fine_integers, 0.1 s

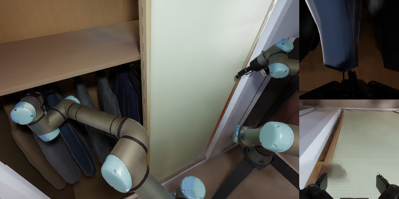R 372 -357 1418, 47 1 -88, -1 100 0, 87. L 721 792 1506, 95 -14 -29, 15 99 -1, 0. Camera -155 615 2063, 64 -34 -69, -47 -88 0
37210,-35709,141800,-139,26510,56,8749,72062,79172,150608,1337,18650,-1099,26

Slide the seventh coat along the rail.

37211,-35709,141804,-139,26510,56,8756,72041,77362,150911,1452,18538,-1133,0
